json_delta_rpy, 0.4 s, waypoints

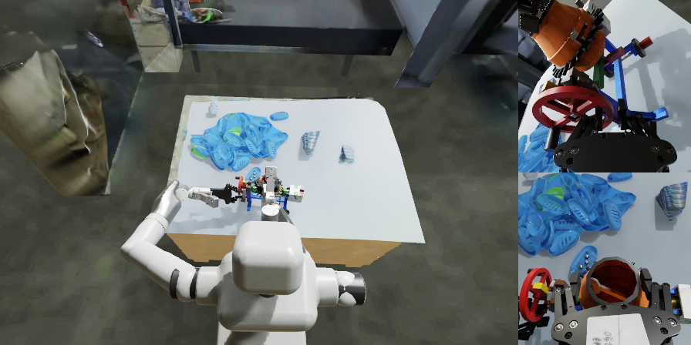R 445 -7 232, 88 2 -48, 1 -100 -2, 69. L 431 117 121, 9 -98 -19, -73 6 -68, 18. Camera -122 19 1243, 51 1 -86, 3 -100 1

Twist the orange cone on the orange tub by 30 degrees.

{"right": {"position": {"x": 1.6, "y": -4.2, "z": 2.5}, "rotation": {"roll": -0.3, "pitch": -0.4, "yaw": -0.7}, "grip": 1.00}, "left": {"position": {"x": 2.7, "y": 2.8, "z": -0.3}, "rotation": {"roll": 0.2, "pitch": 0.0, "yaw": 0.5}, "grip": 0.25}}
